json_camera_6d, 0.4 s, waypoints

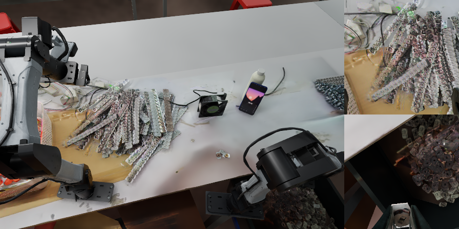R 450 259 822, -2 48 88, 96 26 -12, 17. L -334 -120 704, 2 9 100, 100 9 -2, 98. Camera 842, 3 -57 -82
{"right": {"position": [0.450, 0.259, 0.822], "rotation": [0.288, -0.837, 0.466, 0.958, 0.260, -0.125], "gripper": 0.017}, "left": {"position": [-0.334, -0.120, 0.704], "rotation": [0.089, -0.992, 0.092, 0.996, 0.087, -0.025], "gripper": 0.098}}

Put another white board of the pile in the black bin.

{"right": {"position": [0.577, 0.336, 0.848], "rotation": [0.684, -0.679, 0.267, 0.723, 0.583, -0.370], "gripper": 0.010}, "left": {"position": [-0.333, -0.120, 0.704], "rotation": [0.089, -0.992, 0.092, 0.996, 0.087, -0.026], "gripper": 0.098}}
